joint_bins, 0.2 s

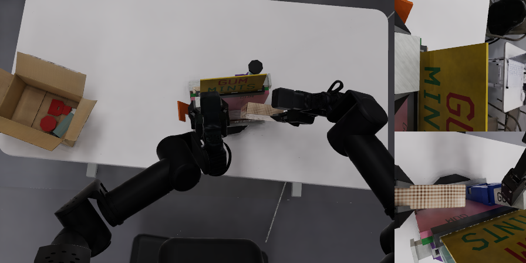R joints -54 -41 72 -75 -12 12 54, 506 -154 166, 8 50 -86, 99 5 12, 21. L joints -23 14 -51 -95 61 21 74, 493 39 185, 74 17 -65, 23 -97 0, 65. Camera 130 17 1420, 22 3 -97, 14 -99 0

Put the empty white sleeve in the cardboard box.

125 135 131 139 131 118 132 32 128 128 128 128 128 128 128 139
